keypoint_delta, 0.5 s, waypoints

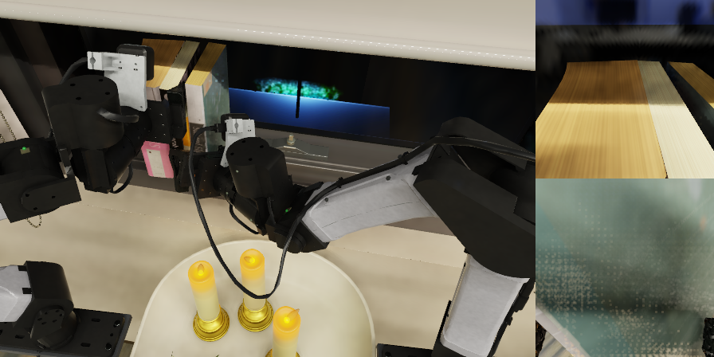R -116 492 490, -63 17 76, 74 44 51, 94. L -167 370 509, 18 10 98, 98 2 -18, 80. Camera 683, 0 75 66, 100 0 0

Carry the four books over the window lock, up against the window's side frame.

R461494562501474494482475501 L489489544500475490569485496
